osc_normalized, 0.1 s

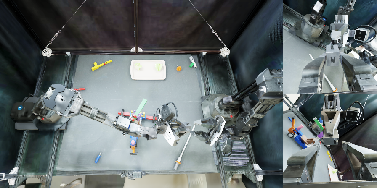R -134 -251 205, 7 98 17, 53 -18 83, 47. L -135 -215 210, 16 -94 -30, -83 -29 48, 26. Camera -319 -5 974, 41 -2 -91, -2 -100 2

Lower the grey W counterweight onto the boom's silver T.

[0.003, 0.003, -0.001, 0.000, 0.000, 0.000, -0.53, 0.000, 0.000, 0.000, 0.000, 0.000, 0.000, 1.00]
